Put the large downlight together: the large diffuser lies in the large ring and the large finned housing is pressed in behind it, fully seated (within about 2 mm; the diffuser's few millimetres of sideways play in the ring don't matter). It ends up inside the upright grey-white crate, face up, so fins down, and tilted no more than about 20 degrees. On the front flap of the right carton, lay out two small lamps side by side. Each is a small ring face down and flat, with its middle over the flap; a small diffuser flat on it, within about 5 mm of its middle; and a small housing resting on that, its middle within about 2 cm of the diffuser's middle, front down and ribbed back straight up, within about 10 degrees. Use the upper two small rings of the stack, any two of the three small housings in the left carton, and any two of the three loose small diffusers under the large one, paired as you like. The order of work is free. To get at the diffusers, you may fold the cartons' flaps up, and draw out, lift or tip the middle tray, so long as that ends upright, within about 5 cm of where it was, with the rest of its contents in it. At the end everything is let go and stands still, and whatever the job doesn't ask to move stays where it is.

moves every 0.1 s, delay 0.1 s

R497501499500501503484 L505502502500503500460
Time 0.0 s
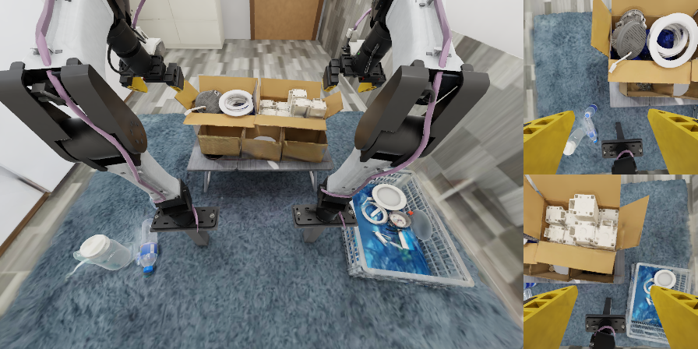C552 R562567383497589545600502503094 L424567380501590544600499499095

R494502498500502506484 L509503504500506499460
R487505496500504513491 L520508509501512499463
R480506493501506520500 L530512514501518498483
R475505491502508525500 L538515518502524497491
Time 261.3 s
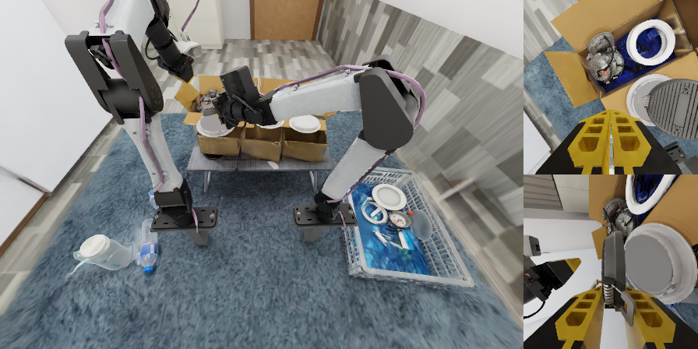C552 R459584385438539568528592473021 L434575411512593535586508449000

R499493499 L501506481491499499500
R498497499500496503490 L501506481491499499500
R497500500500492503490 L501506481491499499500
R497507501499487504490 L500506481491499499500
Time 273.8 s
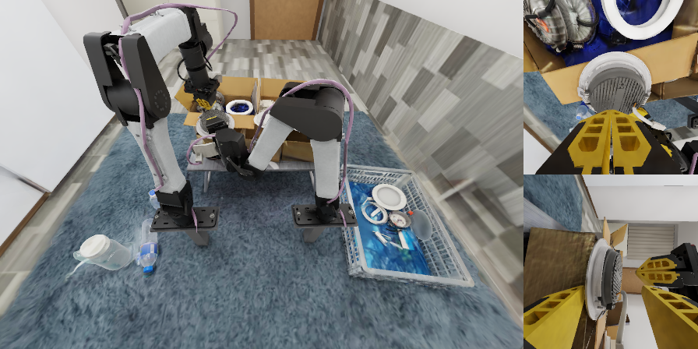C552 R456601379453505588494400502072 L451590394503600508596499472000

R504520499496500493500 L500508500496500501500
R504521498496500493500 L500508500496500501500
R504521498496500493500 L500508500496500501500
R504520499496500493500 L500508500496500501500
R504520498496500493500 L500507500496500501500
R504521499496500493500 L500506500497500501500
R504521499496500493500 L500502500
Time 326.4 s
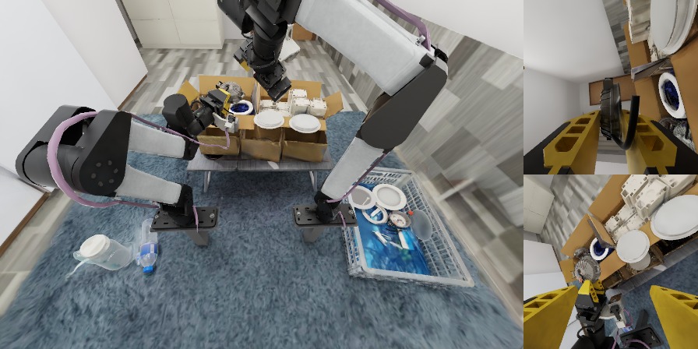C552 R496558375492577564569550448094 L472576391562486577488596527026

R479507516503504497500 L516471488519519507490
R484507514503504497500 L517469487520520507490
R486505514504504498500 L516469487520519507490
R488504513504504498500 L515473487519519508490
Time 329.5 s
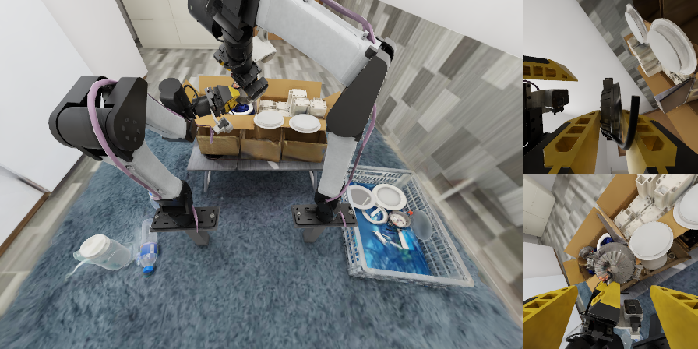C552 R484561382495576565568550447094 L481572386593488534490581557026

R500503504502502498500 L501494499
R500503504502501498500 L501494499
R500503504502501498500 L500494499
R500503504502501498500 L500494499
R500503503502501498500 L501494499
R501506507502498496500 L501494499
R502509511501494494500 L500494499
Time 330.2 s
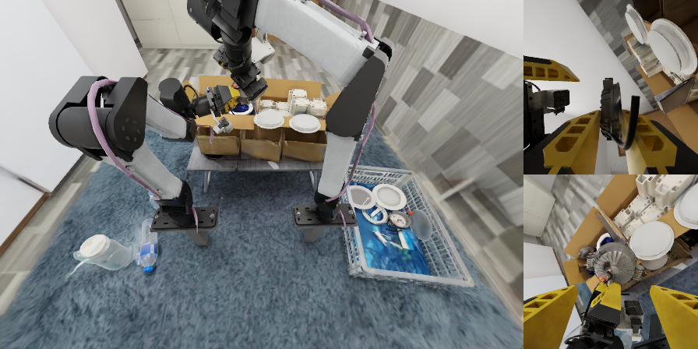C552 R483562383495576565568550447094 L481572386593488534490581558026

R503513517501488491500 L500494499
R504514520501484490500 L500494499
R503508516501486493500 L500494499
R499505513502488497500 L500494499
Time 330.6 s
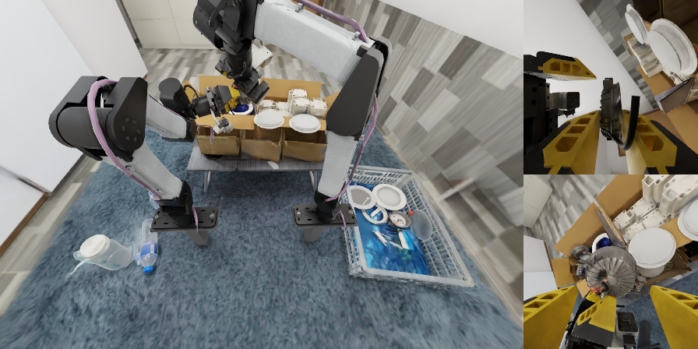C552 R485568387498577564578541453094 L481572386593488534490581558026

R496502510502491499500 L501494499
R497503509501493500500 L500496499
R497503509501496501500 L500497499
R497505508501497502500 L500497499
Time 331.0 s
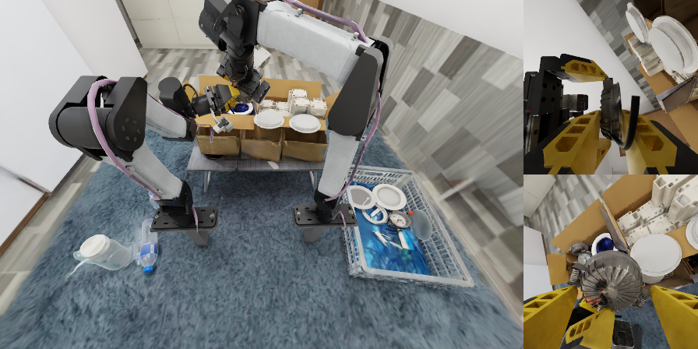C552 R484570390495576564583539460094 L481571386593487534490580559026

R498506508 L500498499
R498504506 L500498499
R499501506 L500498499
R498502506 L500498499
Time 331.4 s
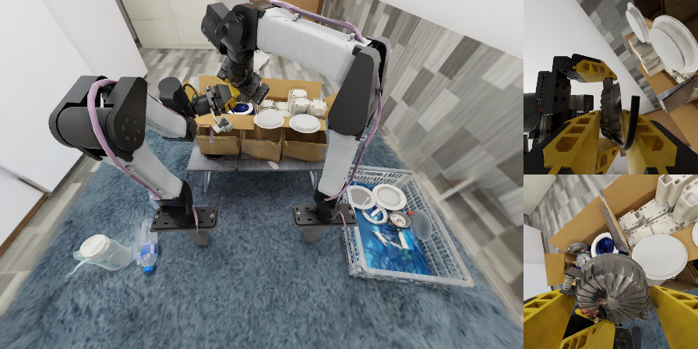C552 R484572392495576564584538461094 L481571386593487533490580559026

R499503506 L500498499
R500502505 L500498499
R500500504 L500498499
R499500503 L500498499
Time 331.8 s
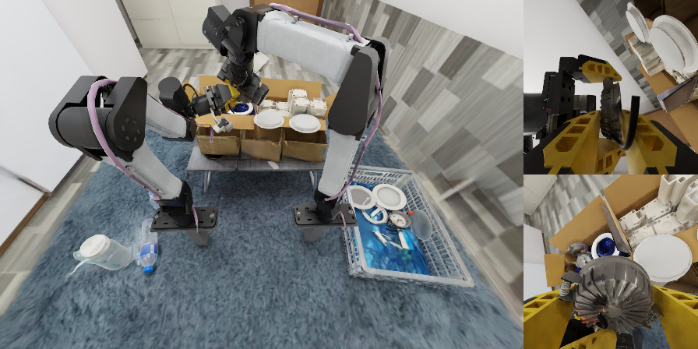C552 R484574393494576565584539461094 L481571386593487533490580559026

R500499502
hold
hold
hold
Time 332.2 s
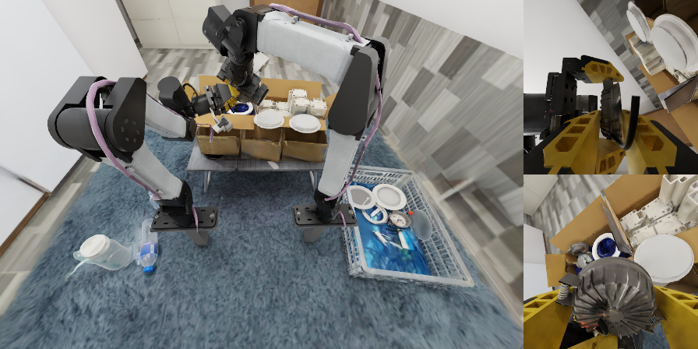C552 R483574393494576565583540462094 L481571386593487533490580560026

hold
hold
R500498500
R500497500
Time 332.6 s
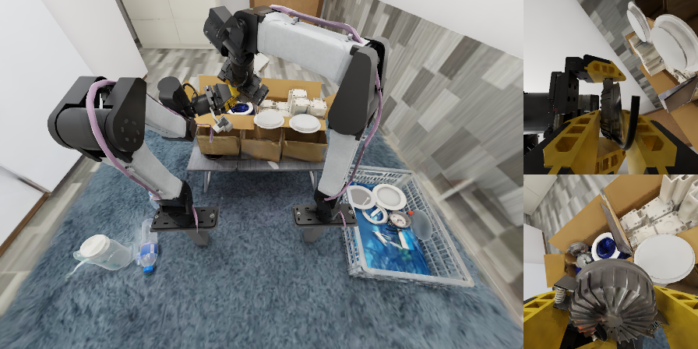C552 R483574394493576564583540461094 L481571386593487533490580559026

R500497500
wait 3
R501498499
R501497499
R501496498
R501495498
R501495498
R501495498
R501495498500500500494
R501495498500500500494
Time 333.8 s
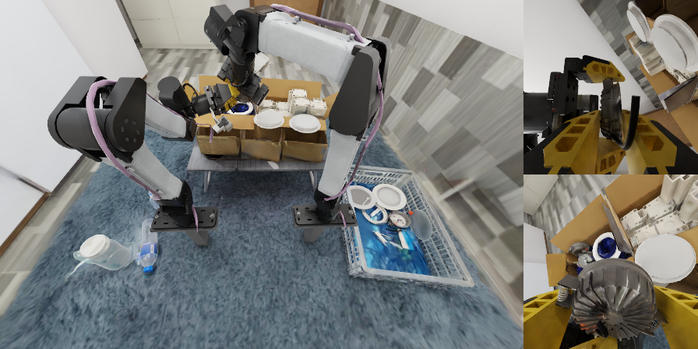C552 R483574393493576564583540462093 L481571386593487533490580559026

R500495498500500500488
R500496498500500500488
R501496499500501500488
R500496499500501500494
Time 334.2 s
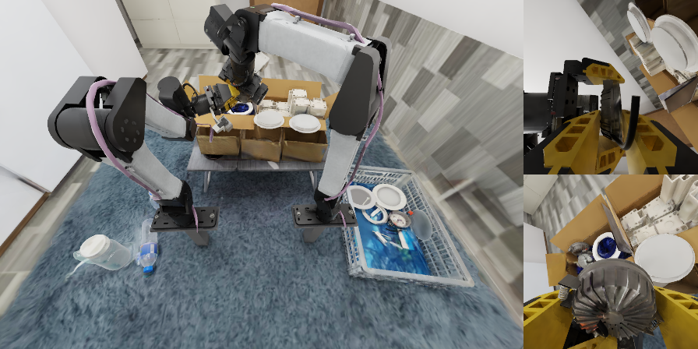C552 R484574393493576564583540462087 L482571386593487533490580560026

R500496499500500500494
R500496499500500500494
R500497499500501500504
R500497499
R500497499
R500497499
R500497499
R501497499
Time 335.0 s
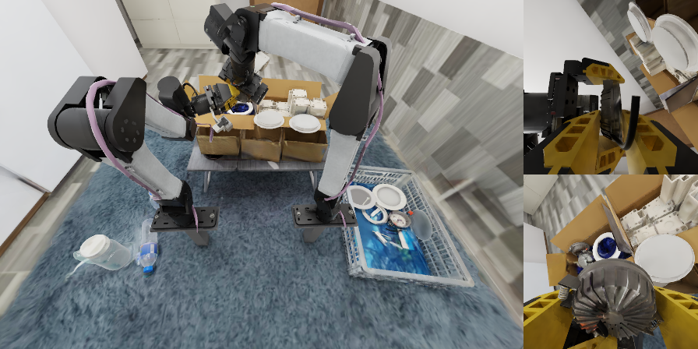C552 R484573393493576564583540462087 L482570386594487533490580560026

R501498499 L500502501
L500503501
L500504501
L499504501
L499504501
L500504501
L499504502
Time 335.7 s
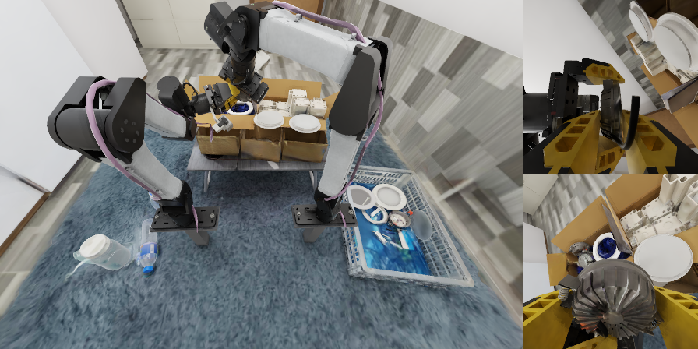C552 R484573393493576564583540462087 L482570385594486532491579560025

L499504502
L499504502
L499504502
L499504502
L499504502
L499504502
L499504502
L499504502
L499504502
L499504502
L499504502
L499504502
L499503502
L499503502500499500515
L499503502500499500515
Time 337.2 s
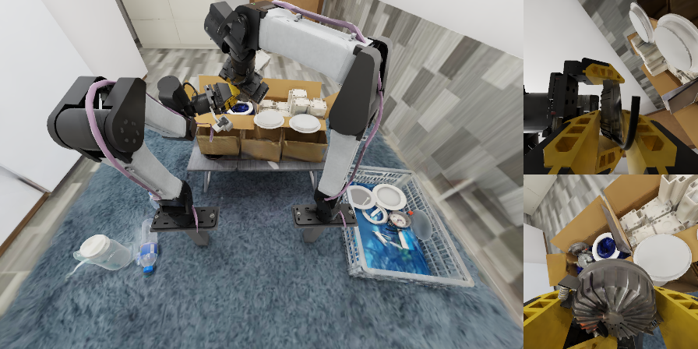C552 R484573393493577564583540461087 L482570385594486532491579560026

L499503502499499500513
R498501500 L501501498
R498502500 L501501497
R498502500 L501501497
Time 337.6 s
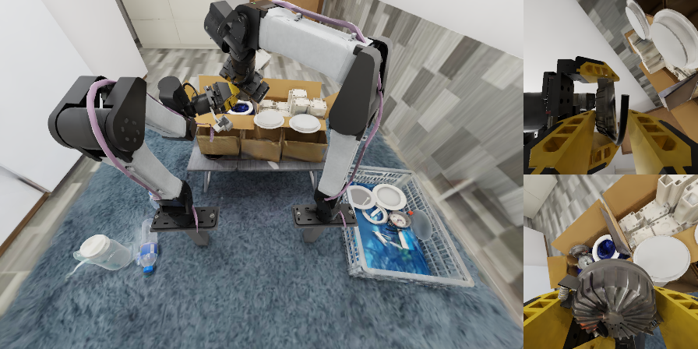C552 R485572393494576565582541460087 L481571387593487535489579560039

R498502500 L501501497
R497502499 L501500497
R497502499 L495501494
R497502500 L490502492
R498502500 L479504488
L472505483498503499500
R503500497497497499500 L475503481499504500500
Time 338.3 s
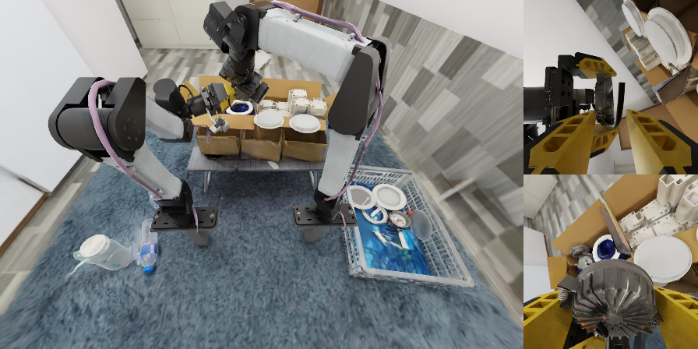C552 R484572394494576565582541460088 L476572387591486539487580559039

R507500495494496498500 L484501478500507502500
R517499491488494496500 L496498480499507501522
R525500487481492495500 L501499485496505499522
R534506485477490494500 L502500491491501496511
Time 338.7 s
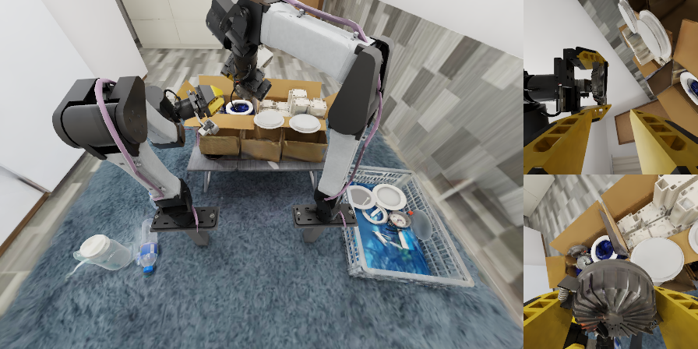C552 R487570393495578562583538459088 L468573385590486541486581557054

R539514482475488493500 L500500496487497493500
R528519481478489494500 L499498498489497494500
R528517482482489496500 L498499501487495492500
R529515485486489498500 L498501504486495492500
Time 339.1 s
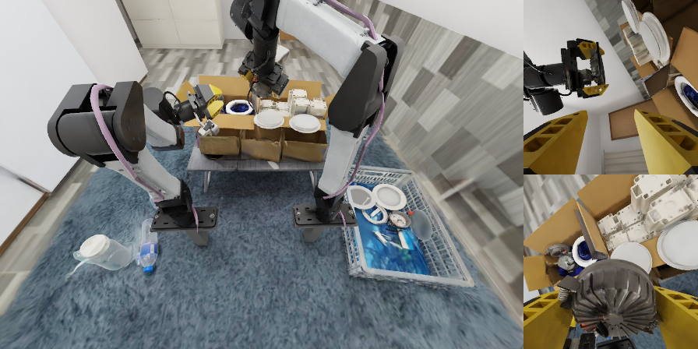C552 R500571392499588548586525455088 L467573385588486546487586550060

R535515487487489499500 L497502504485494491500
R541514488488490500500 L498501504485493490500
R539512488489490500500 L498502504484493490500
R537513487490489501500 L498501504484493490500
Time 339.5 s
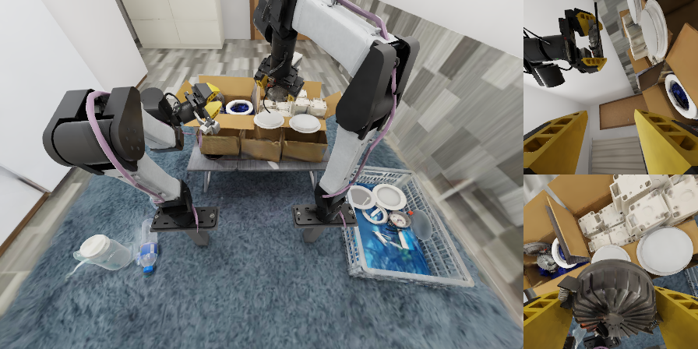C552 R513575392501592539588518456088 L465574388581486557489592538060

R522511488491490501500 L500500502488497492500
R522511489491490502500 L500501502488497491500
R524512490491489502500 L500502502487496490500
R532515489490489502500 L500501502486495490500
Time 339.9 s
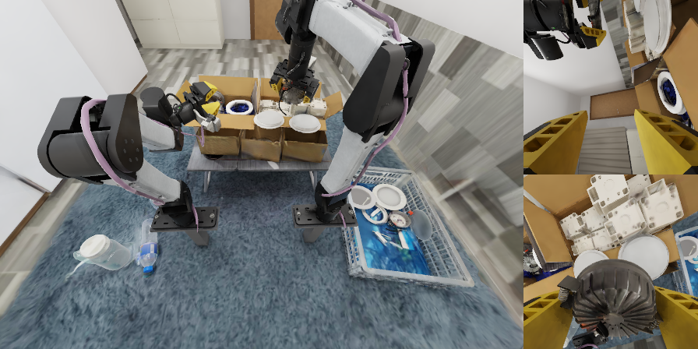C552 R525577391502594533590513458088 L463575391575488565493596526060

R537517490489490501500 L500499503485493488500
R533518491488490501500 L498500506482491487500
R519521494486490502500 L497502508480489485500
R508526496484490502500 L495502509479488484500
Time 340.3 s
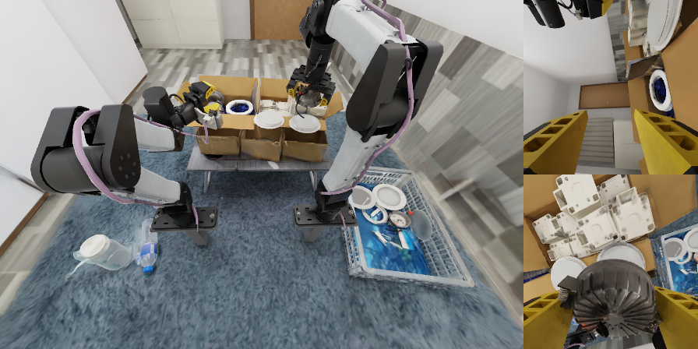C552 R539581392504597526591507459088 L461576393566493575499599511060

R497528497484491503500 L494500510480488484500
R493524498485493504500 L493497512480488483500
R493516497489495505500 L494493512481488483500
R493510497491497505500 L495491512482487483500
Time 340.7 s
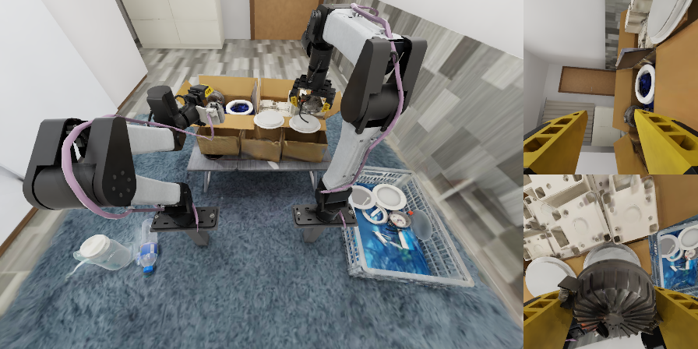C552 R542588393506599513593499463088 L458581396553504585511599489060

R493509496492498505500 L496491511483487483500
R493508495493498505500 L495492511483487483500
R493507494494498505500 L494492511483487482500
R493505493494498505500 L495491510483487482500
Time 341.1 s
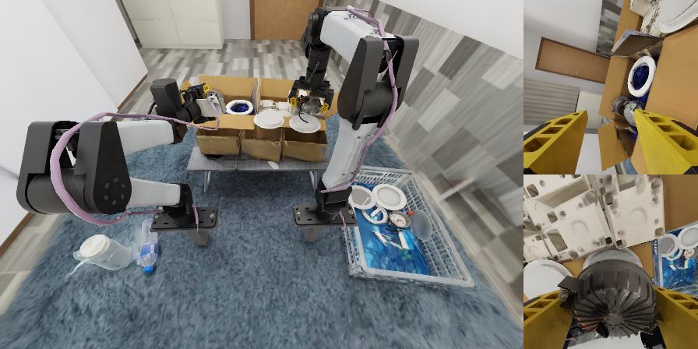C552 R541590394506599510593498464088 L455583400539517590525593472060

R493505493495498505500 L497490510483487482500
R494504493495498505500 L498492511483487482500
R493505493495498505500 L497494512483486481500
R493505493495498505500 L497495511483486481500
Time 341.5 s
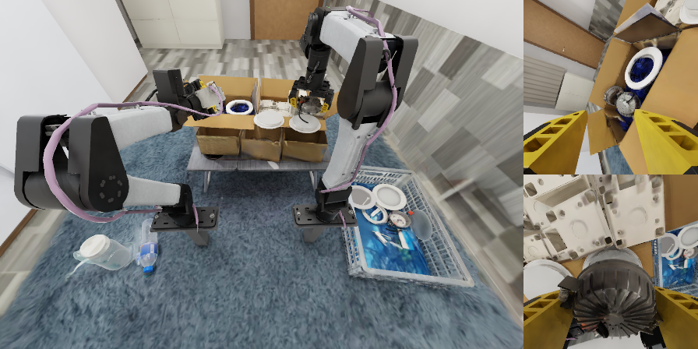C552 R541590394506599509593498464088 L451583404526531591540583461060

R493505493495498505500 L498494511483486481500
R493505493495498505500 L499493511484486481500
R493504493495498505500 L500493511485486481500
R494504494496498505500 L500494511484486481500
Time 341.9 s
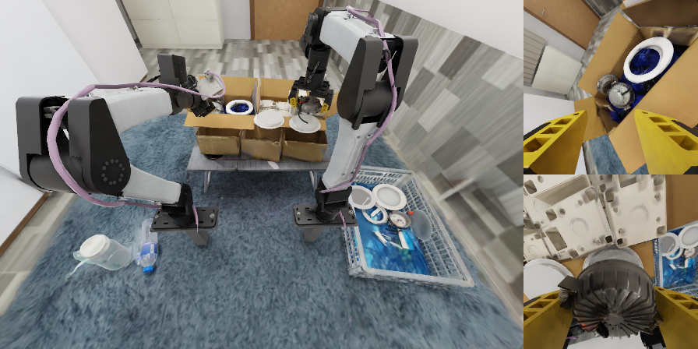C552 R541590394505600508593498464088 L448585407515547587557568454060

R496503496497499504500 L500494511484486480500
R498502497498499503500 L501493511485486480500
R498502497498499502500 L501494511485485480500
R498502497 L502495511484485481500
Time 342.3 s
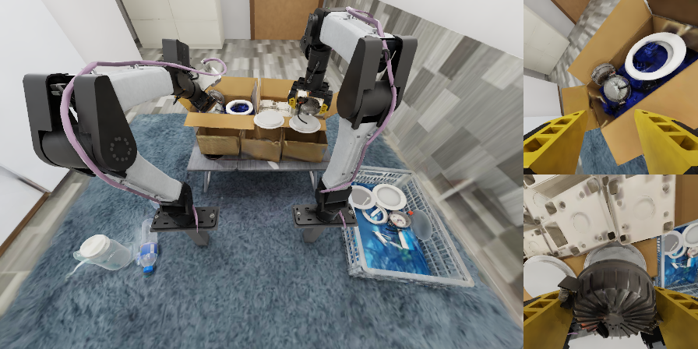C552 R540591393503600507594500465087 L445587410509562578571551452060

R498502497 L501495511484485481500
R498502497 L499496511484484481500
R498502497 L499497510484484481500
R498502497 L500497509484484481500
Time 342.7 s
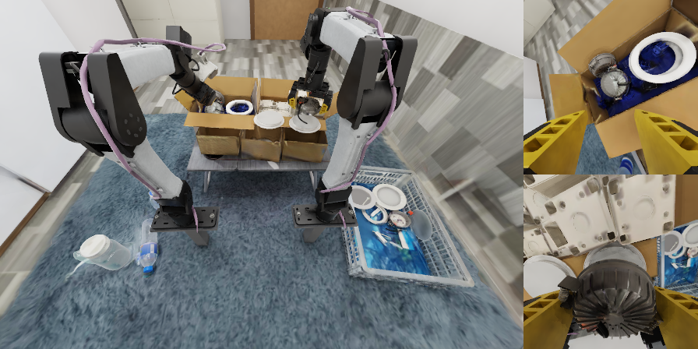C552 R540591393503600507594500465087 L443587414505575566584533456060

R498502497 L504497506490488484500
R498502497 L505497505491489485500
R499502498 L507496505491490485500
R500502498 L506493510492491485500
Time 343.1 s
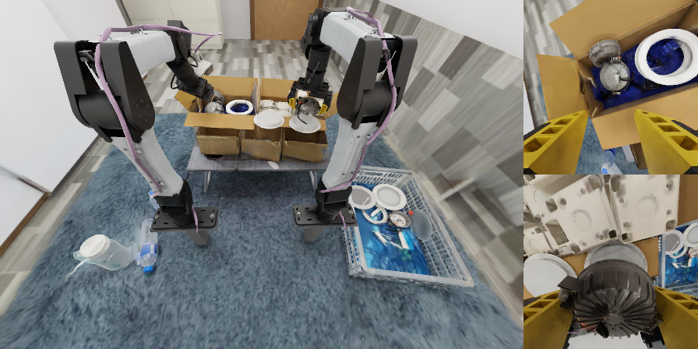C552 R540591393502600506594501465087 L440589415503584554591520465060

R500502498 L507494511493491485500
R500502499 L508496508493491485500
R500502499 L509495508494492486500
R501502499 L510495508496493487500
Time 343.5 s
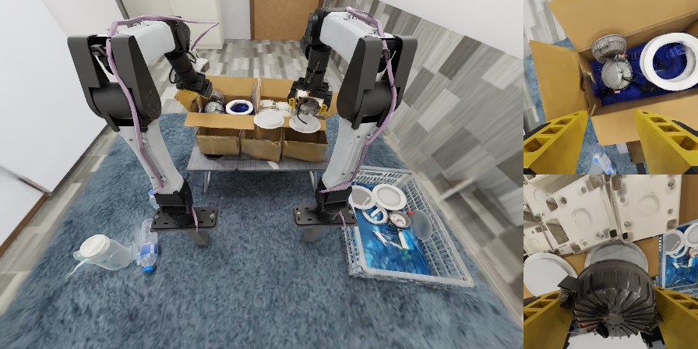C552 R540591393501600506594501466087 L438590417504589545595510472060

R501502499 L510494507498496489500
R500502499 L511493506501497491500
R500502499 L512492506503499492500
R500502499 L512492508504499492500
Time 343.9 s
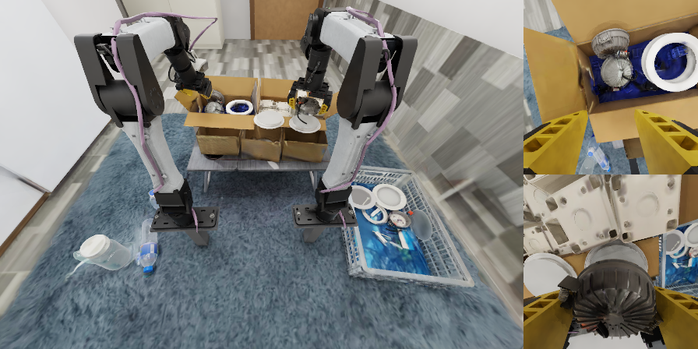C552 R540591393501600506594501466087 L438590417505591540597506476060

R500502499 L512491509504499492500
R500502499 L512491509504499492500
R500502499 L512491509504500492500
R500502498 L512491510505500492500
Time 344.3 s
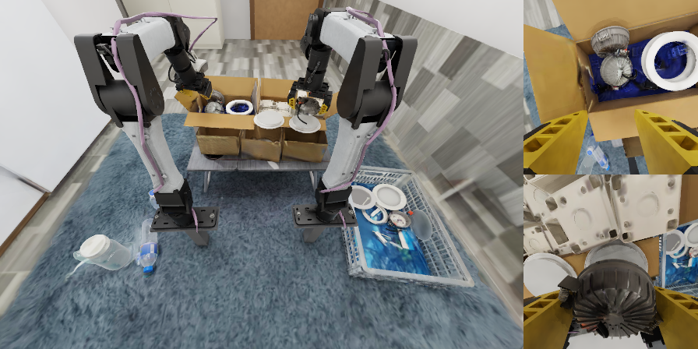C552 R540591393501600506594501466087 L438590416505592539597505477060

R500501499 L511491510505500493500
R500501499 L511491511505500493500
R500501499 L511491511505500493500
L511491511505500493500
L511491511505500493500
L511491511505500493500
L510492510505500494500
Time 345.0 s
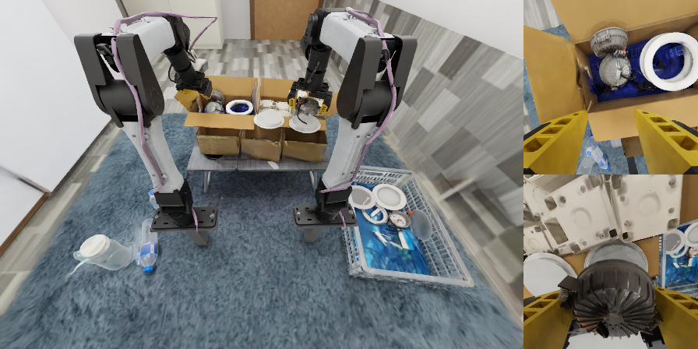C552 R540591393501600506594501466087 L439590416506591540597504476060

L507494508504500495500
L505496505503500497500
L504497504
L502498503
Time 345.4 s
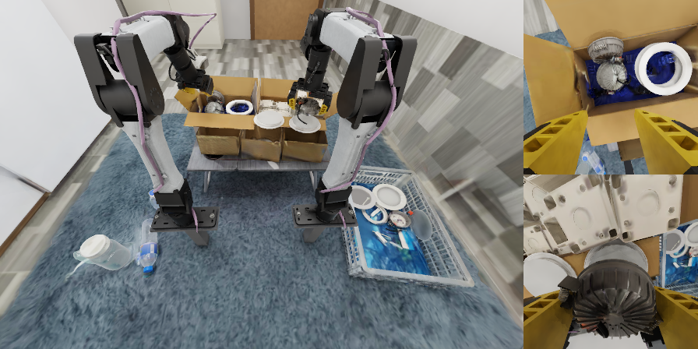C552 R540591392501600506594501466087 L440589418510590542597500477060

L502498503
L502498503
L502498502
L502498502
L502498502
L502498502
R501503499 L502499504502503501493
R501507499 L502499506502505502493
R502511498499500500500 L502501510502512506500
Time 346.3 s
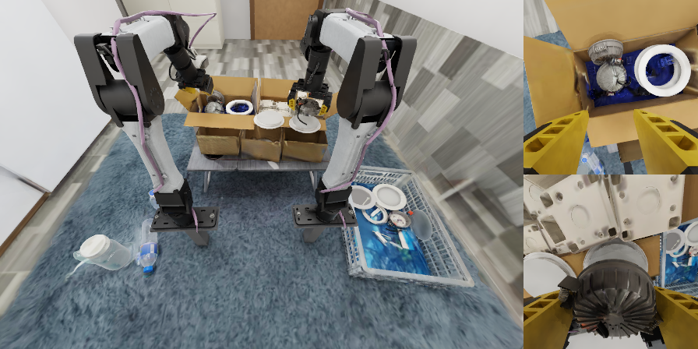C552 R540592392502600504594500466087 L440588418510590543597500477056

R502512500 L503502514503518509500
R502511502 L503503516503523512500
R502509503503500501500 L503504516504526513500
R501504505505500501500 L502503517504527514500
